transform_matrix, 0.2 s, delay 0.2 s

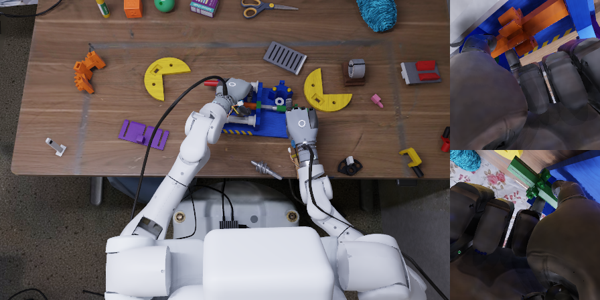R 492 -164 46, 66 -8 -75, -73 14 -66, 16, tips -54 -156 227, -53 -180 227, -25 -142 130, -7 -150 124, 12 -154 121. L 508 -36 51, -1 -21 -98, 100 -5 0, 17, tips -51 152 224, -52 178 225, -20 146 129, -1 148 123, 18 153 118. Camera -14 54 1279, 29 -1 -96, -2 -100 0
right matrix: -0.161 -0.734 0.659 0.492 -0.986 0.141 -0.084 -0.164 -0.031 -0.664 -0.747 0.046; gripper: 0.016; thumb: -0.054 -0.156 0.227; index: -0.053 -0.180 0.227; middle: -0.025 -0.142 0.130; ring: -0.007 -0.150 0.124; little: 0.012 -0.154 0.121
left matrix: 0.045 0.999 -0.010 0.508 0.977 -0.046 -0.208 -0.036 -0.208 -0.001 -0.978 0.051; gripper: 0.017; thumb: -0.051 0.152 0.224; index: -0.052 0.178 0.225; middle: -0.020 0.146 0.129; ring: -0.001 0.148 0.123; little: 0.018 0.153 0.118

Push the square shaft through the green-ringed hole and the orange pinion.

right matrix: -0.156 -0.737 0.658 0.492 -0.987 0.142 -0.075 -0.155 -0.039 -0.661 -0.749 0.046; gripper: 0.000; thumb: -0.054 -0.155 0.227; index: -0.053 -0.179 0.227
left matrix: 0.052 0.999 -0.012 0.509 0.978 -0.053 -0.201 -0.036 -0.202 -0.001 -0.979 0.052; gripper: 0.000; thumb: -0.051 0.152 0.225; index: -0.052 0.177 0.225
